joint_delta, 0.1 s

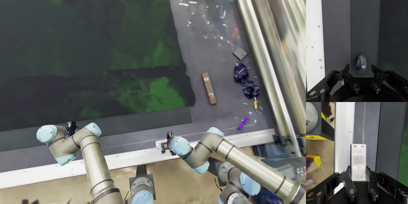R joints 129 -82 119 -126 -90 127, 277 94 92, -1 0 -100, 100 5 -1, 56. L joints 118 -71 109 -128 -90 118, 420 678 60, 0 0 -100, 100 2 0, 77. Camera 372 266 1057, 19 -11 -98, -14 -99 8

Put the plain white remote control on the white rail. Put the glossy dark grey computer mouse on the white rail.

R545466573455500564460 L497525507467500497501
